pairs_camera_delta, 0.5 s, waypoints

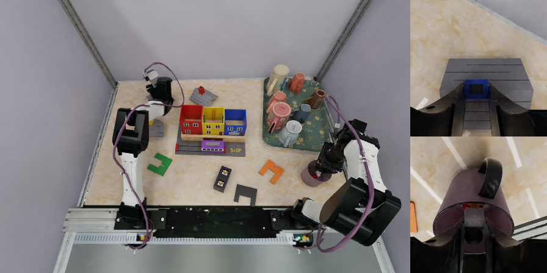R 456 131 807, 12 34 93, 86 42 -27, 22. L -256 -225 1054, -51 -49 71, 82 -54 21, 24. Camera 863, -3 -50 -87

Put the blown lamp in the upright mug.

R: position x=-2 y=+5 z=+0 rotation rx=-0.8 ry=-0.2 rz=+0.7 grip=-22 | L: position x=-2 y=+8 z=+6 rotation rx=-2.1 ry=-0.6 rz=+0.1 grip=-24
